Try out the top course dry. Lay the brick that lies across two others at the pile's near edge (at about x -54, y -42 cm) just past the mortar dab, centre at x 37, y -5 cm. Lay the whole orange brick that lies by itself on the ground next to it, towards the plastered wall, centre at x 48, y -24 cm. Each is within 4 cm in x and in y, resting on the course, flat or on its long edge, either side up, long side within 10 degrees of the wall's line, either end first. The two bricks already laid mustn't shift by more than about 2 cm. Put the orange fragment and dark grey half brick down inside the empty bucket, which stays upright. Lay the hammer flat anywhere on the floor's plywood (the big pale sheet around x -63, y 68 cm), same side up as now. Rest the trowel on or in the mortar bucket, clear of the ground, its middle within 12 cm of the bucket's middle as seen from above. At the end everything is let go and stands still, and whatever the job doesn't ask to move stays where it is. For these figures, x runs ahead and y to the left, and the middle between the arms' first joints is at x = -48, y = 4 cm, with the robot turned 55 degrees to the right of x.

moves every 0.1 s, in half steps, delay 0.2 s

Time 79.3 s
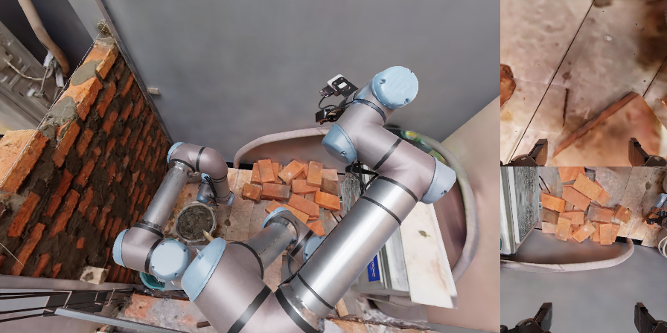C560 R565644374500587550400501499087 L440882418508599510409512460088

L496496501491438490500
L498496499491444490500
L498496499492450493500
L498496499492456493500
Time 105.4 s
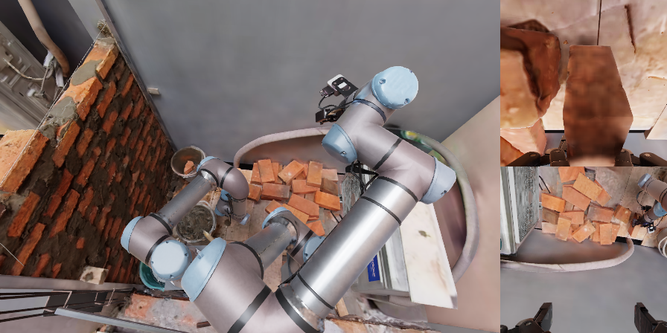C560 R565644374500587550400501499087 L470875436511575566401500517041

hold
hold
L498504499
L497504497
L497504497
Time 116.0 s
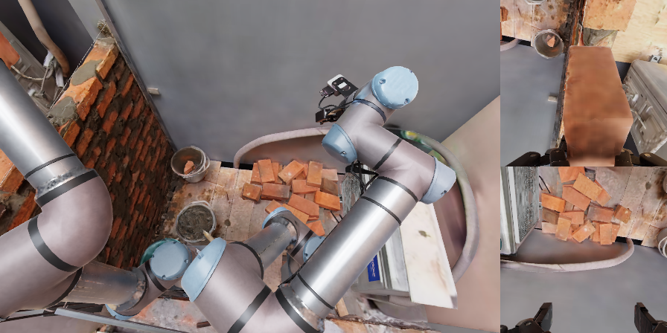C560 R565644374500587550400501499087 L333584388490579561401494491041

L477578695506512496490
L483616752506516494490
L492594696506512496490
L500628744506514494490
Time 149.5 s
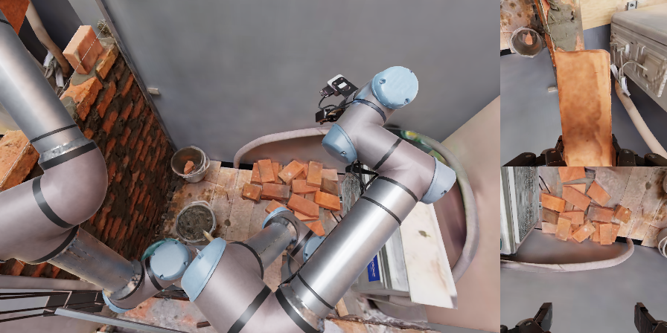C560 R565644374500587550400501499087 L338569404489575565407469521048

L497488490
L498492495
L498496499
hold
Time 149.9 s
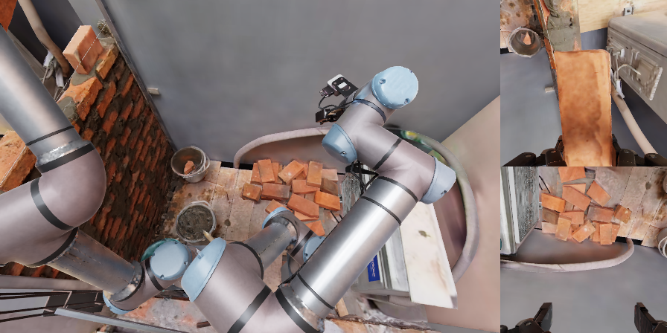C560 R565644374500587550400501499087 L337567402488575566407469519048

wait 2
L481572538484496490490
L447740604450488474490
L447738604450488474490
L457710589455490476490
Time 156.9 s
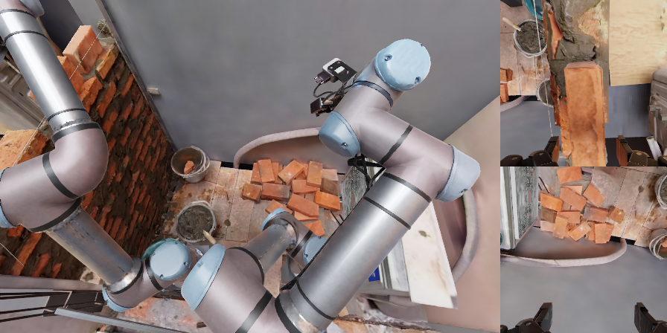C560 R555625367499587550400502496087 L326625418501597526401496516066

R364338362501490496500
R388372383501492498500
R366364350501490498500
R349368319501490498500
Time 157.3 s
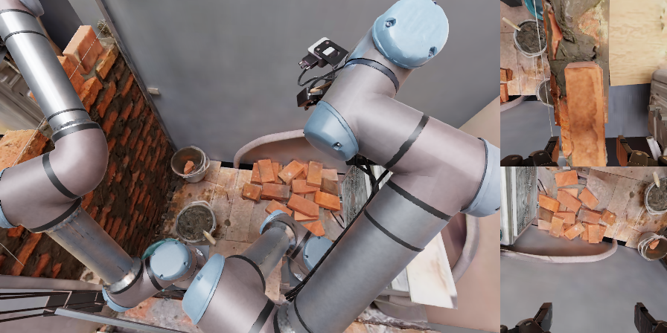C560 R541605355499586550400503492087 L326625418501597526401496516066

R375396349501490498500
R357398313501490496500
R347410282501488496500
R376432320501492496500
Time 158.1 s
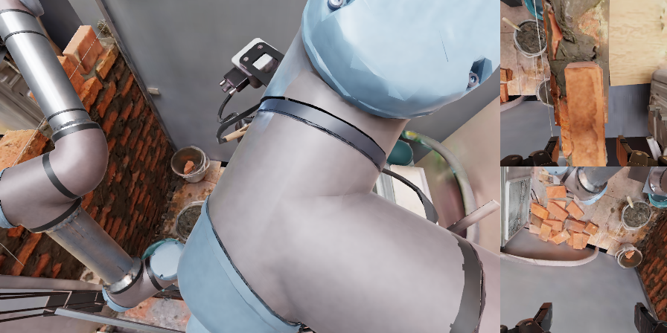C560 R507579310496586551402506483087 L326625418501597526401496516066

R386510268501490498500
R410512314501492498500
R411528298503492499500
R416542295503492497500
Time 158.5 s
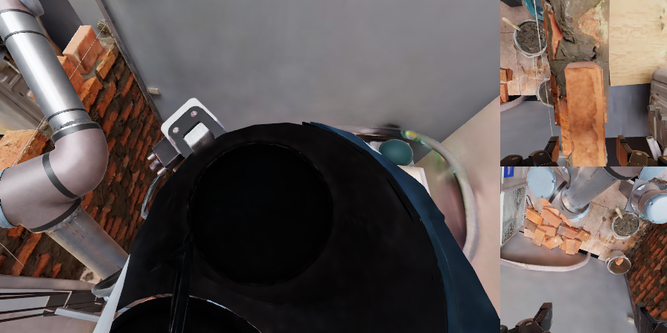C560 R493578284495586551402507479087 L326625418501597526401496516066

R418556290503490497500
R425566294503490497500
R437568315501492498500
R453562348501494498500
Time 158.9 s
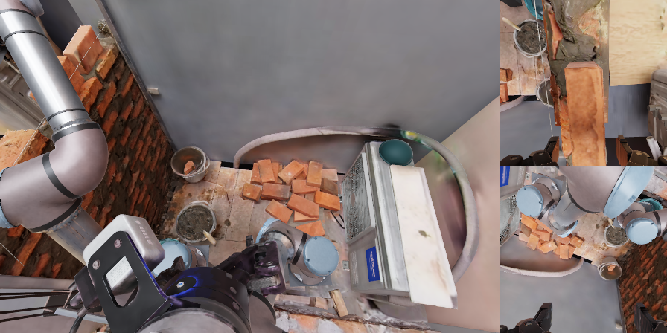C560 R484582263494586551403508476087 L326625418501597526401496516066

R466550389
R480534430
R488520460
R495510479
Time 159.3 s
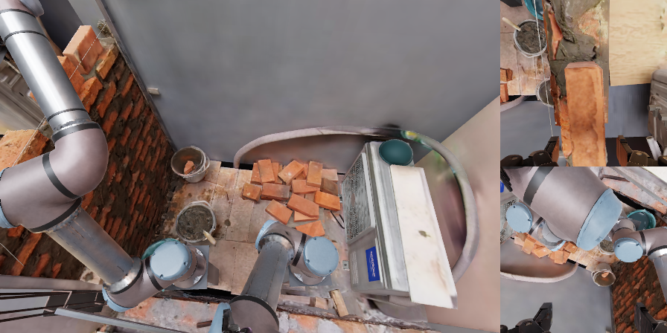C560 R478589244493585551404509474087 L326625418501597526401496516066

R498506489
R499502496
hold
R487500487512498496500
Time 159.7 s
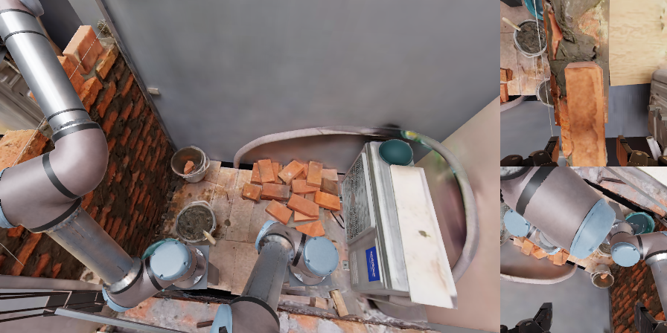C560 R476591241493585552404509473087 L326625418501597526401496516066

R449502457545496486500
R388508402593490469500
R307528330645484447500
R325526344628486453500
R258570277657478432500
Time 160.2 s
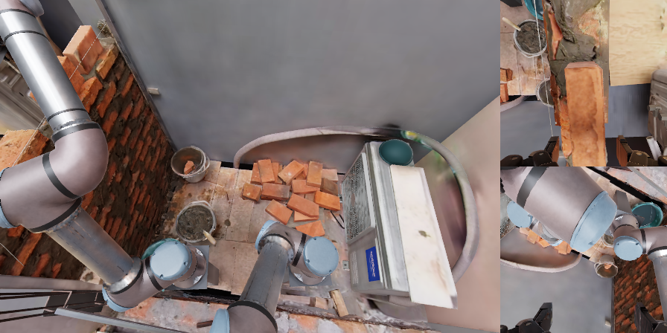C560 R469591234498571570406522475087 L326625418501597526401496516066

R310566322618484446500
R356556366586488458500
R296622313608484438500
R339604353583488450500
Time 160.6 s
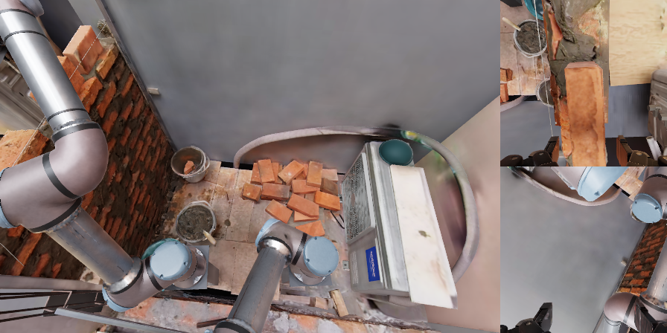C560 R445597211503522598416554491087 L326625418501597526401496516066

R261700291617484424500
R308672334592488436500
R355640376569490452500
R323712358583490438500
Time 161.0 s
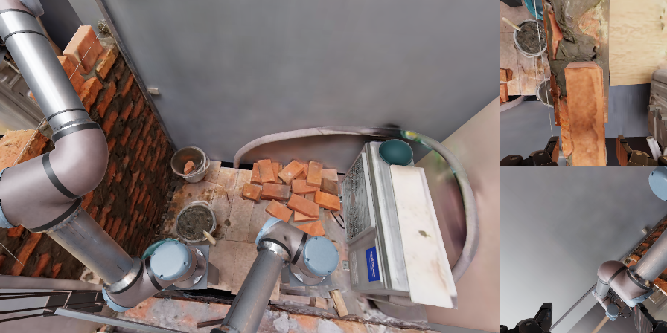C560 R426610194499487599429570508087 L326625418501597526401496516066

R365670394563494452500
R338732381576494439500
R378684413557496452500
R392676427551496456500
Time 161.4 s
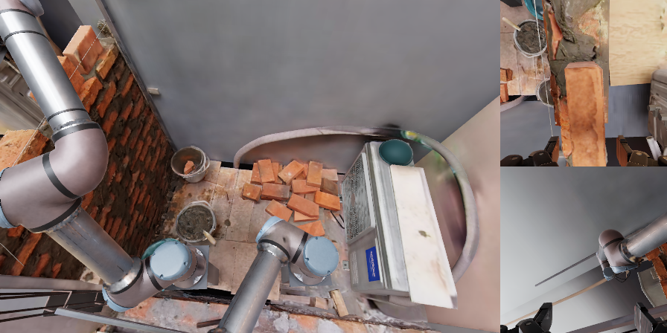C560 R406631177489458590446578530087 L326625418501597526401496516066

R427624454534498469500
R454582474522500480500
R473548486512500489500
R486526493506500494500
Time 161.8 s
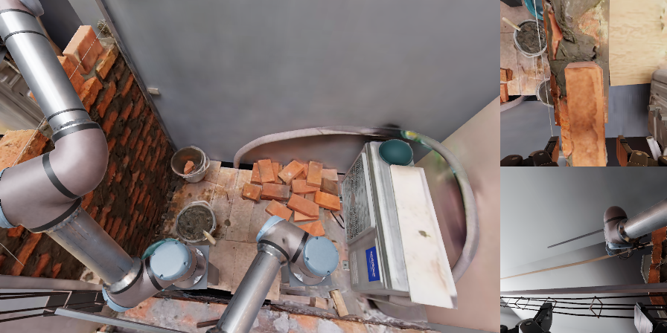C560 R393651168478442579459579546087 L326625418501597526401496516066

R492514497
R494508498
R496504501
hold
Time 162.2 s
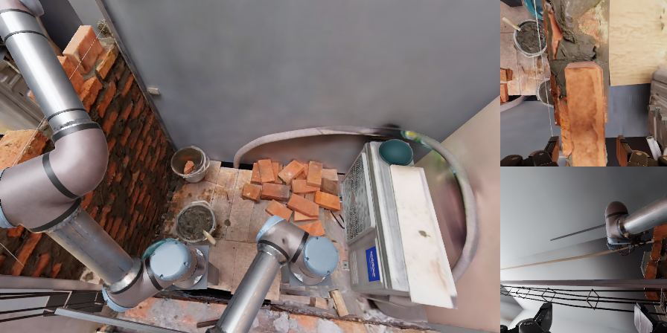C560 R391656166476440576462578549087 L326625418501597526401496516066

hold
hold
hold
R500498500
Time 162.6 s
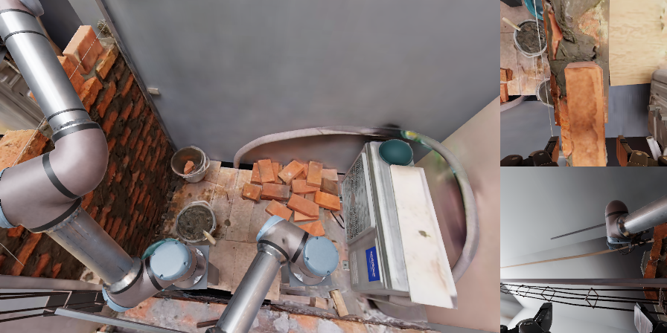C560 R390656167475440576462578550087 L326625418501597526401496516066

R492502499498494499500
R480510497498488495500
R465518496495480490500
R453528496493472485500
R441538494488464479500
R432554495486456474500
R426572493483450469500
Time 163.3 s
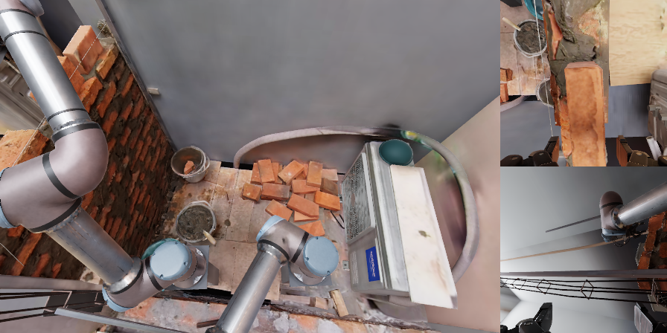C560 R386659166468442575462580546087 L326625418501597526401496516066

R427590496478446465500
R433610498474444459500
R444630502470442453500
R459650507467442448500
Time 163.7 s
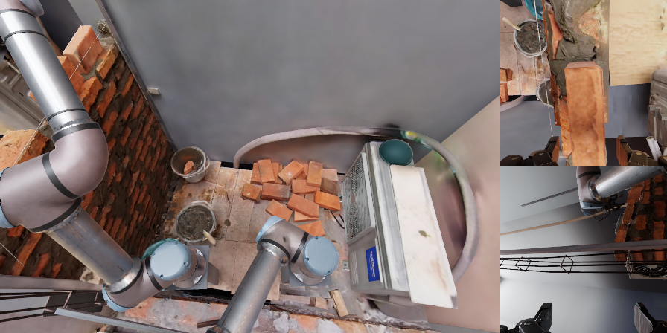C560 R376669166444454569466589531087 L326625418501597526401496516066

R480670514463444443500
R504688525460446438500
R534702537457452434500
R563714551455456429500
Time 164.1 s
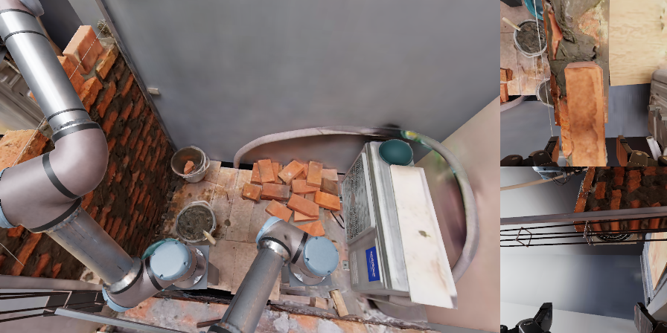C560 R371687167421478557481598512087 L326625418501597526401496516066

R595722567453462427500
R626724582452468424500
R608670567463478441500
R631666579463484441500
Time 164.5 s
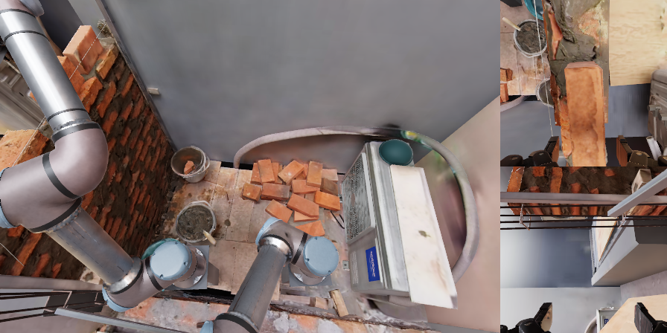C560 R377710172411508544506600495087 L326625418501597526401496516066

R652664593464490439500
R682670611464494433500
R650632592472496446500
R667630604473500444500
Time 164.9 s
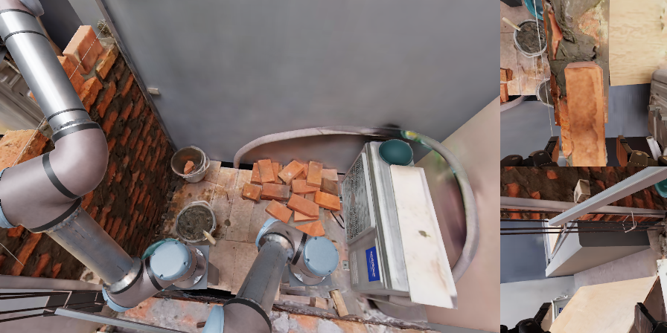C560 R394734183415541532536591480087 L326625418501597526401496516066

R681624613473502442500
R701624629472506440500
R661594602478506452500
R668586609480508453500
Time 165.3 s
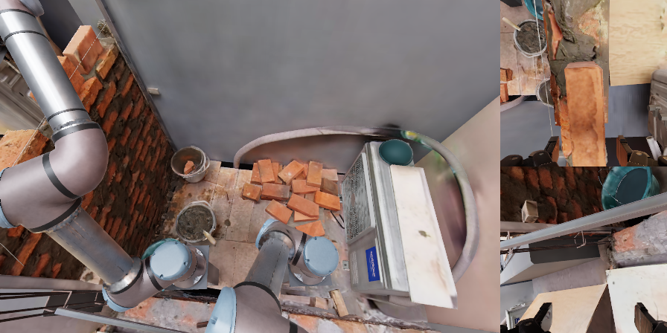C560 R415751196428564526557577470087 L326625418501597526401496516066

R668576609482510454500
R673572613482510454500
R669564611484512454500
R653554602487510459500
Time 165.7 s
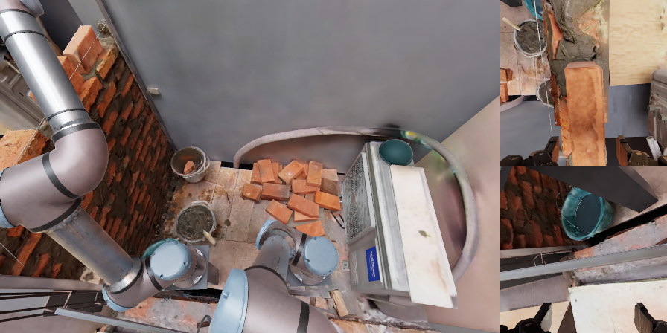C560 R432760208441577523568563463087 L326625418501597526401496516066

R627540584490510467500
R593526562493508477500
R561516538494504485500
R535508521496502492500
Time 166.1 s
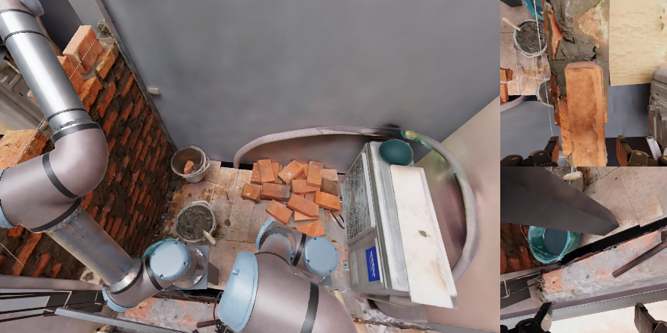C560 R451768221457588521576548457087 L326625418501597526401496516066

R518502510
R508500503
hold
hold
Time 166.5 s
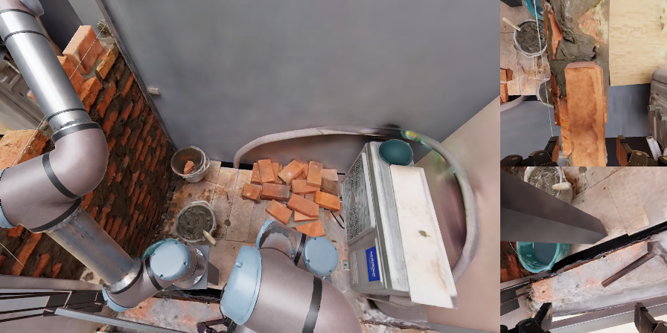C560 R457769225461590520578544455087 L326625418501597526401496516066

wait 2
R500508506498506499500
R498534525497518497500
R498574554492538493500
R502618592489560490500
R511658627486580487500
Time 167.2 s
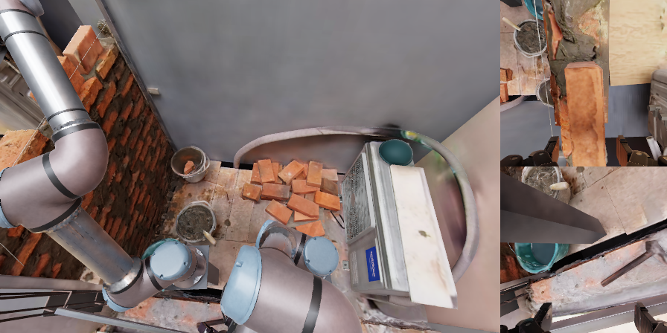C560 R457770225462590520577543453087 L326625418501597526401496516066

R525686655482598485500
R544704678482612483500
R541660643486588487500
R558658649487592487500
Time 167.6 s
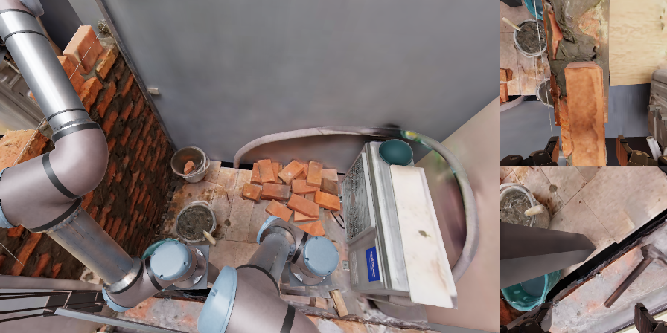C560 R458787238473593524561536429087 L326625418501597526401496516066

R572648648489592488500
R585644646489592488500
R587628634491586489500
R576600605493568491500
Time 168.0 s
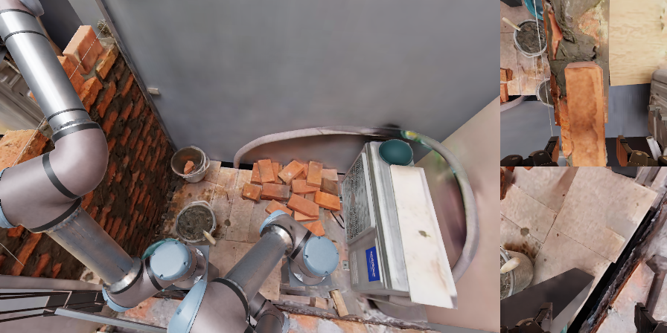C560 R465809259491596526526528407087 L326625418501597526401496516066

R554566570496546494500
R534540541497526497500
R517522523499514497500
R510512514501506498500
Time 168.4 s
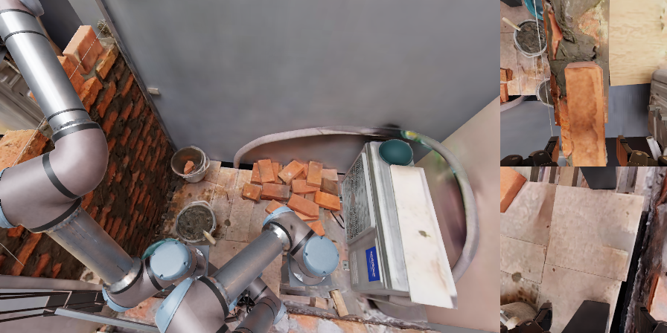C560 R473819270500597524503524403087 L326625418501597526401496516066

R506506508
R502504505
R501502503
hold
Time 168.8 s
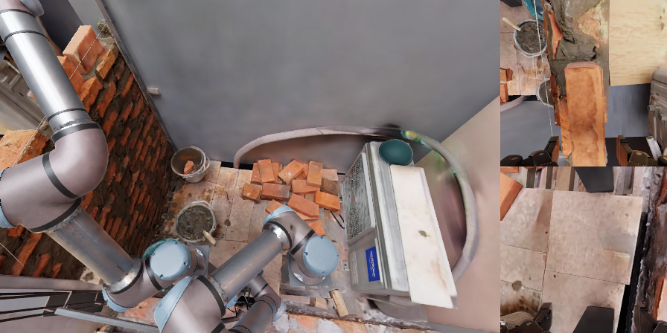C560 R474821272502597524499524403087 L326625418501597526401496516066

hold
hold
hold
R491508489499498504500
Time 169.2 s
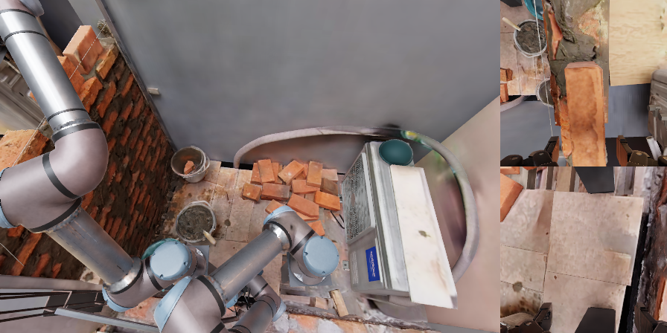C560 R475821272502597524499524403087 L326625418501597526401496516066

R470532458494494513500
R445564413488488523500
R426600364479482537500
R419628324469478546500
R427644301463476553500
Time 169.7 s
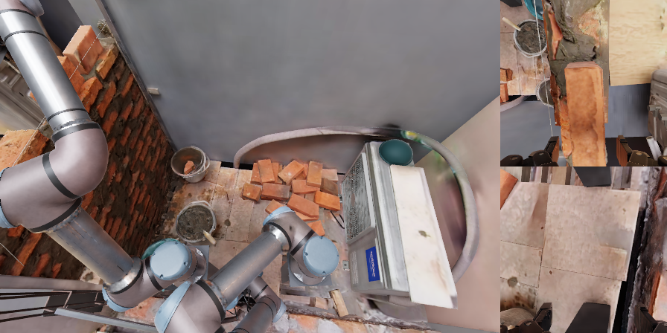C560 R472825268497597522500522403087 L326625418501597526401496516066

R448646296456474553500
R472636312455476550500
R493614343458478543500
R506586386465482533500
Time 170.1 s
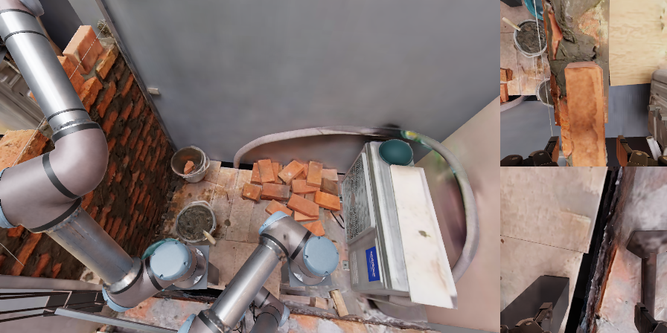C560 R461843242473596505507507401087 L326625418501597526401496516066

R510554427476488521500
R508530458485494512500
R505514479492496506500
R504506489
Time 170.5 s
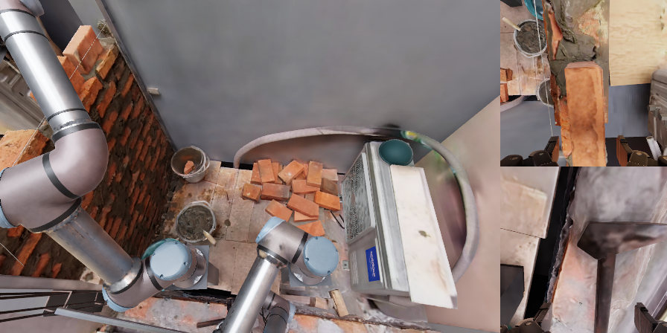C560 R462853230462592491514496401087 L326625418501597526401496516066

R502502494
hold
hold
hold
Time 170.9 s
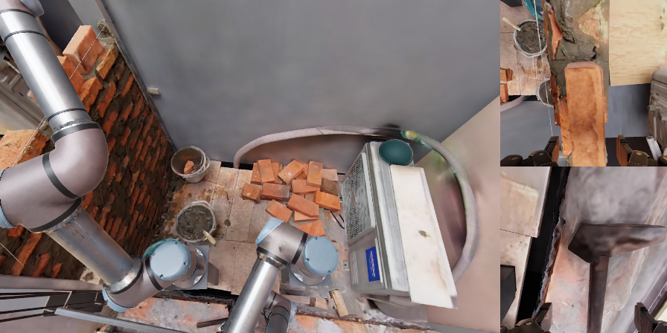C560 R462854228460591488515494401087 L326625418501597526401496516066

hold
hold
R501512498502500501462
R499524496502500501462
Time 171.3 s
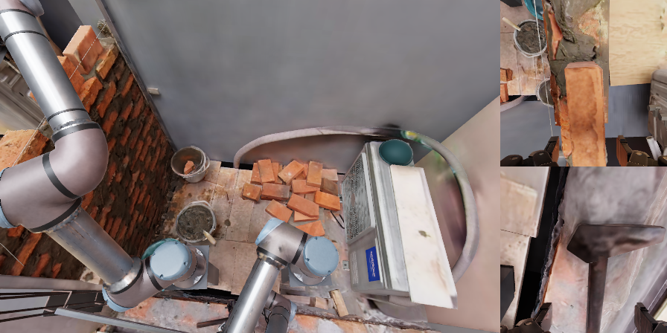C560 R462854228460591488515494401087 L326625418501597526401496516066

R500534494501500503462
R501542492
R501546490501500503475
R501546490501498503491
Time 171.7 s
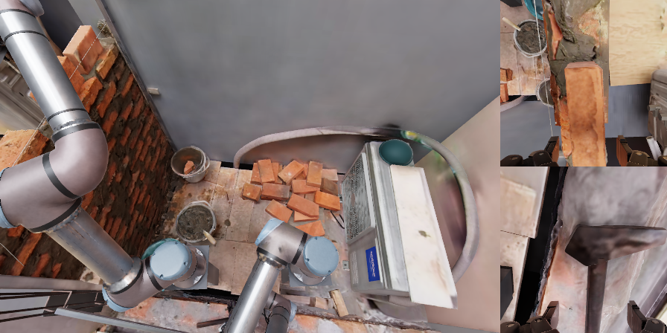C560 R462856227460591488515494401067 L326625418501597526401496516066

R503544492
R503542492
R502536494
R501526496502500501460
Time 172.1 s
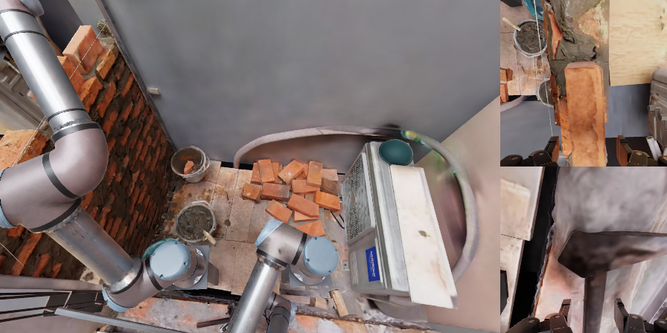C560 R463861226459591488516494401050 L326625418501597526401496516066

R501516498502500501460
R500508500502500501460
R500504500
R500502500500500500463
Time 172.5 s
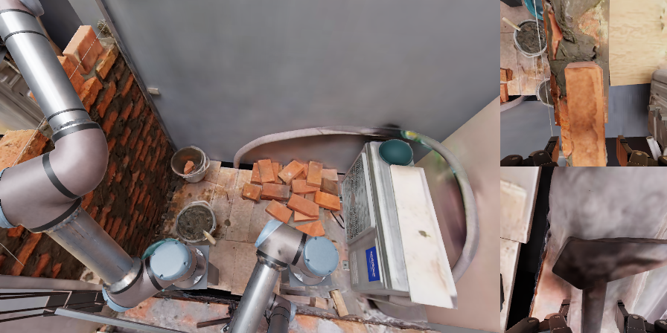C560 R463865225459590488516495401037 L326625418501597526401496516066

R500502500500500500476
R500502500500500500476
R500502500500500500476
hold
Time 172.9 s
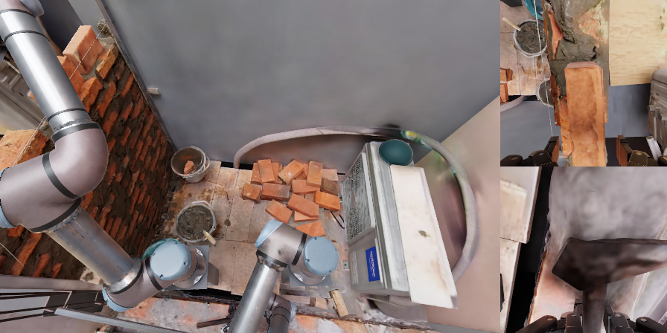C560 R463865225459590489517495402024 L326625418501597526401496516066

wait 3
R499490502
R499478502
R500466500
R498454499
R498448499
R498448499
R498460499
R498472499
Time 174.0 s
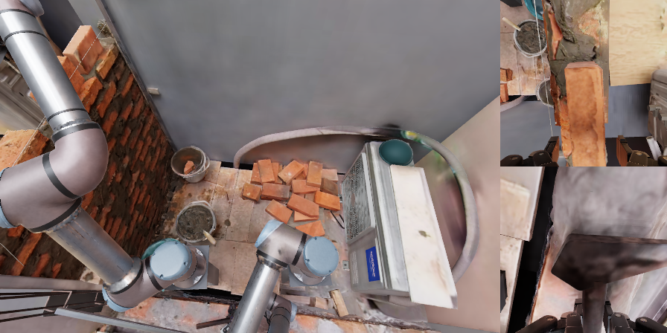C560 R463860225459591489517495402023 L326625418501597526401496516066

R498482499
R498490499
R498494499
hold
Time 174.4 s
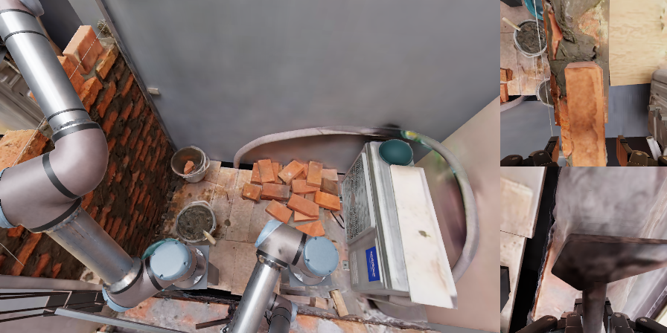C560 R463857225459590489517495402023 L326625418501597526401496516066

hold
hold
hold
hold
